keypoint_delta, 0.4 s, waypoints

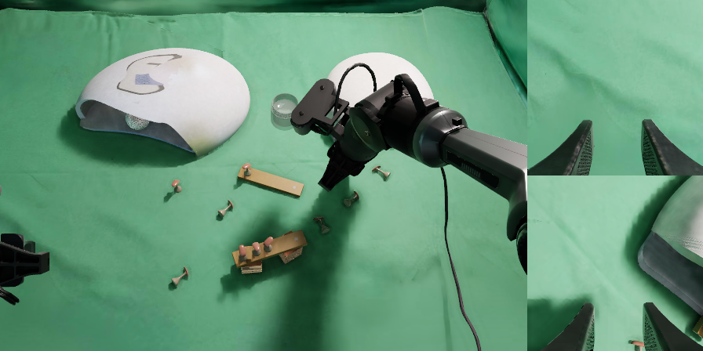R 129 625 406, -2 93 37, 62 -28 74, 29. L -298 527 206, 0 86 50, 100 0 0, 30. Camera 681, 0 86 50, 100 0 0

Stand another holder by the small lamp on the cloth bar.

R522498521525509447532517455 L500500500496500500505500500
